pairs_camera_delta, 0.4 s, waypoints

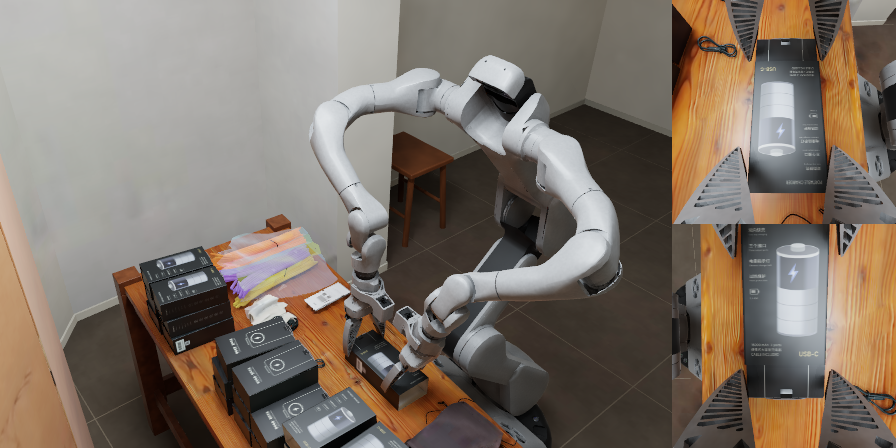R 77 324 1824, 0 83 56, -81 33 -49, 109. L 172 392 1713, -21 62 75, 80 -34 50, 113. Base. Head 0 49. Camera 1353, 0 -83 -56

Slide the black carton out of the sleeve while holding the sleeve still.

R: position x=+0 y=+0 z=+1 rotation rx=+0.2 ry=-0.3 rz=-0.1 grip=-8 | L: position x=+1 y=+1 z=+1 rotation rx=+0.1 ry=+0.4 rz=+0.0 grip=-10 | base forward=+0 left=+0 turn_left=+0.0 | head pan=+0.0 tilt=-0.1
